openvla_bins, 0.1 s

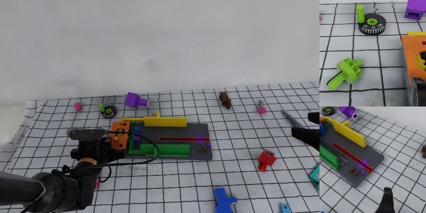R 313 39 419, -49 -13 86, 80 -45 39, 59. L -159 104 593, 5 -30 95, 100 -1 -5, 10. Camera 577, -4 -69 -72

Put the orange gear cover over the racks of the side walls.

128 128 128 128 128 128 153 128 128 128 128 128 128 0
